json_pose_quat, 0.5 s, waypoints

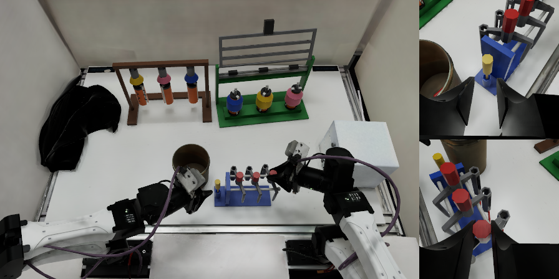R 191 -154 161, 44 85 -29, 89 -46 1, 20. L 154 39 148, 58 -78 -24, -80 -60 0, 32. Camera -178 14 954, 52 1 -85, 0 -100 -2
{"right": {"position": [0.191, -0.154, 0.161], "rotation": [0.309, -0.683, -0.419, -0.512], "gripper": 0.020}, "left": {"position": [0.154, 0.039, 0.148], "rotation": [0.277, 0.704, -0.353, 0.551], "gripper": 0.032}}

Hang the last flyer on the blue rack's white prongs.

{"right": {"position": [0.188, -0.152, 0.159], "rotation": [0.313, -0.682, -0.422, -0.509], "gripper": 0.007}, "left": {"rotation": [0.276, 0.704, -0.353, 0.551]}}
